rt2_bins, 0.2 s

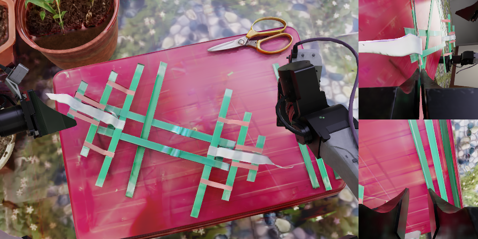R 321 -243 109, 54 -12 -83, -6 -99 11, 28. L 309 244 99, 38 -88 -29, -22 -39 89, 2. Camera 31 8 1036, 28 0 -96, -1 -100 0

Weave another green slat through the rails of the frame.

0 126 107 102 129 149 141 174 128 128 128 128 128 128 255
